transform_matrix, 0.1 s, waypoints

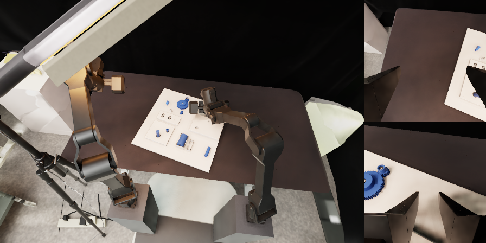R 481 -38 65, 76 9 -65, 13 -99 2, 25. L 335 376 282, 58 6 -82, 11 -99 0, 86. Camera -165 42 848, 56 3 -83, 11 -99 3
right matrix: 0.641 0.135 0.756 0.481 0.103 -0.991 0.089 -0.038 0.761 0.021 -0.648 0.065; gripper: 0.025
left matrix: 0.810 0.112 0.576 0.335 0.094 -0.994 0.062 0.376 0.579 0.003 -0.815 0.282; gripper: 0.086

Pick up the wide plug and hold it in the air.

right matrix: 0.544 -0.031 0.838 0.442 -0.014 -1.000 -0.027 -0.114 0.839 0.003 -0.544 0.066; gripper: 0.026
left matrix: 0.807 0.110 0.581 0.335 0.088 -0.994 0.065 0.376 0.584 -0.001 -0.811 0.283
